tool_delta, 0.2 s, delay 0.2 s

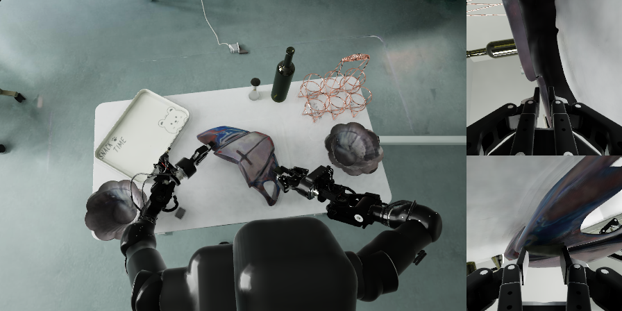R 168 1094 290, -65 50 56, -75 -33 -57, 38. L -101 1091 396, 66 18 73, -22 97 -5, 15. Camera 1166, -1 95 31, 100 1 0

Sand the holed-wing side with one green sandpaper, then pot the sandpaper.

R493490455511494497462 L504510498496501501485
